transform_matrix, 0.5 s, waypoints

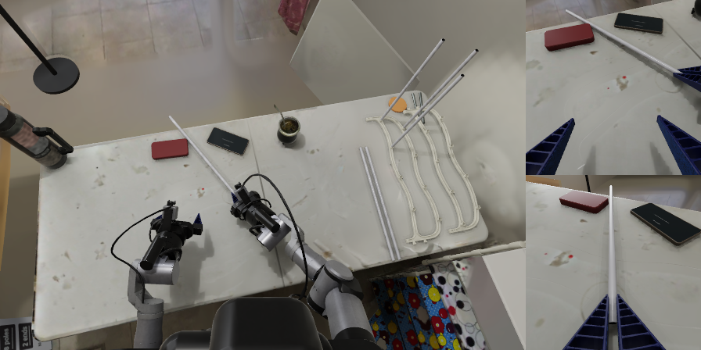R 533 48 28, 66 55 -50, 63 -77 -1, 11. L 428 220 114, 78 -12 -62, -13 -99 4, 103. Camera 153 4 1216, 36 -6 -93, -1 -100 5
right matrix: 0.397 0.633 0.665 0.533 0.311 -0.774 0.551 0.048 0.864 -0.012 -0.504 0.028; gripper: 0.011
left matrix: 0.618 -0.125 0.776 0.428 -0.050 -0.991 -0.121 0.220 0.785 0.036 -0.619 0.114; gripper: 0.103

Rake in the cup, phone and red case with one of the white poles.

right matrix: 0.333 0.761 0.558 0.505 0.390 -0.649 0.653 0.058 0.858 0.001 -0.513 0.029; gripper: 0.000
